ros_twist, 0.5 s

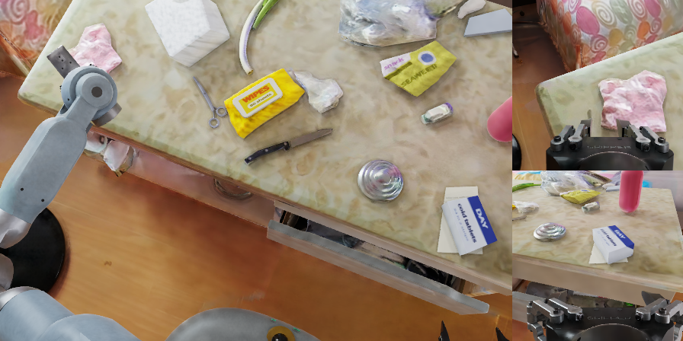R 296 -324 87, 79 23 -57, 27 -96 -1, 104. L 497 643 64, 33 53 -78, 88 -48 4, 36. Camera 130 56 1120, 28 11 -95, 37 -93 0

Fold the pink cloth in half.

right_twist: {linear: {x: 0.000, y: 0.000, z: 0.000}, angular: {x: 0.00, y: 0.00, z: 0.00}}
right_gripper: {position: 0.104}
left_twist: {linear: {x: 0.014, y: 0.021, z: -0.011}, angular: {x: -0.01, y: 0.01, z: 0.08}}
left_gripper: {position: 0.035}
